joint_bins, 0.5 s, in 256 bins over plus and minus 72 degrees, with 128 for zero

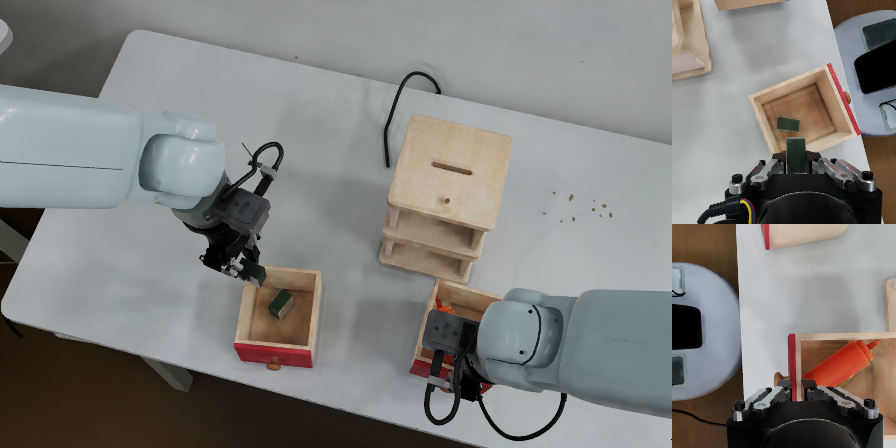R joints 49 58 -120 114 71 -31 -4, 357 -144 99, 7 12 -99, 100 -6 7, 13. L joints -53 -55 116 -101 -49 20 38, 419 161 147, -3 -16 -99, -98 22 0, 22. Camera 109 -39 1094, 39 10 -91, 24 -97 0

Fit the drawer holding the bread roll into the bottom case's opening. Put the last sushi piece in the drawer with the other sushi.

126 142 130 123 140 131 134 0 131 119 124 127 130 127 127 0
